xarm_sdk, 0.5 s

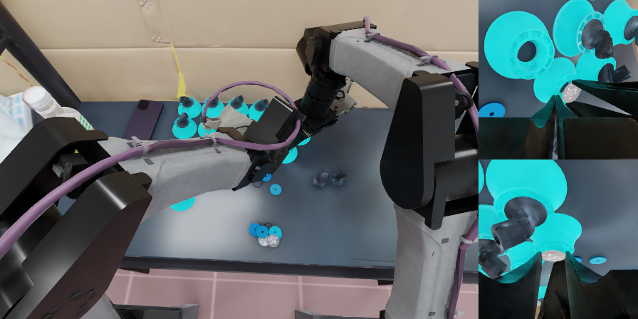R 391 -83 41, -9 10 -99, -82 -58 2, 24. L 366 -54 40, 62 -12 -78, 62 -52 58, 0. Camera 71 8 578, 45 4 -89, 4 -100 -2
right.set_servo_cartesian([390.9, -82.6, 40.9, 179.1, 7.5, -54.8])
right.set_gripper_position(237)
left.set_servo_cartesian([365.6, -54.1, 39.5, 143.2, -14.5, 60.7])
left.set_gripper_position(0)

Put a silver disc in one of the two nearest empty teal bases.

right.set_servo_cartesian([392.2, -81.8, 52.0, 180.4, 6.8, -54.7])
right.set_gripper_position(350)
left.set_servo_cartesian([368.9, -56.6, 60.3, 140.9, -14.0, 61.2])
